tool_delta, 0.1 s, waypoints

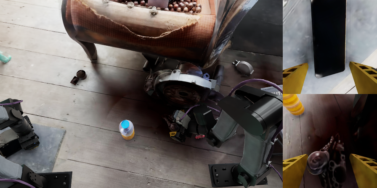R 188 820 166, -60 75 28, 42 1 91, 93. L -518 844 109, -25 95 -18, -58 0 82, 93. Camera 867, 2 93 36, 100 -2 0

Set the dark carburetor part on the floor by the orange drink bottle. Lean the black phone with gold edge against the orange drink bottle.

R498501500500499501500 L501499500500500500500
